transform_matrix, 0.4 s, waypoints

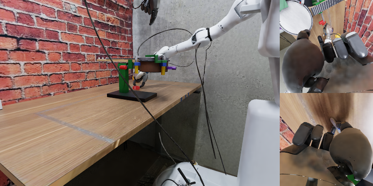R 697 -229 10, 18 -31 -93, -87 -49 0, 6, tips -57 -155 224, -57 -167 223, -30 -140 134, -6 -137 139, 10 -146 127. L 470 8 431, 25 18 -95, 56 -83 -1, 29, tips -59 152 218, -58 190 219, -28 153 120, -7 157 116, 12 161 110. Camera 28 820 242, 52 -83 -22, -85 -53 0
right matrix: 0.452 -0.874 0.178 0.697 -0.815 -0.486 -0.315 -0.229 0.362 -0.003 -0.932 0.010; gripper: 0.006; thumb: -0.057 -0.155 0.224; index: -0.057 -0.167 0.223; middle: -0.030 -0.140 0.134; ring: -0.006 -0.137 0.139; little: 0.010 -0.146 0.127
left matrix: 0.789 0.559 0.254 0.470 0.528 -0.829 0.185 0.008 0.313 -0.012 -0.950 0.431; gripper: 0.029; thumb: -0.059 0.152 0.218; index: -0.058 0.190 0.219; middle: -0.028 0.153 0.120; ring: -0.007 0.157 0.116; little: 0.012 0.161 0.110

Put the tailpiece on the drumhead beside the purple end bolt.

right matrix: 0.452 -0.874 0.178 0.697 -0.815 -0.486 -0.315 -0.229 0.362 -0.003 -0.932 0.007; gripper: 0.000
left matrix: 0.789 0.560 0.252 0.470 0.529 -0.828 0.184 0.008 0.312 -0.012 -0.950 0.431; gripper: 0.027; index: -0.059 0.191 0.219
